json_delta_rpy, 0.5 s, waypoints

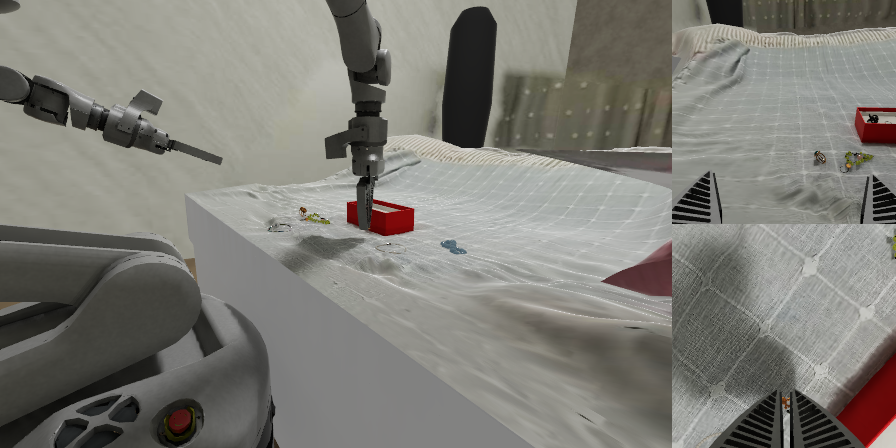R 588 -76 37, 0 0 -100, 81 59 -1, 7. L 337 273 180, 92 2 -38, 1 -100 -4, 119. Camera 119 -655 221, 54 81 -24, 83 -56 0

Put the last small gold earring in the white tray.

{"right": {"position": {"x": 40.6, "y": 20.0, "z": 53.0}, "rotation": {"roll": 5.7, "pitch": -5.6, "yaw": -15.1}, "grip": 0.04}}
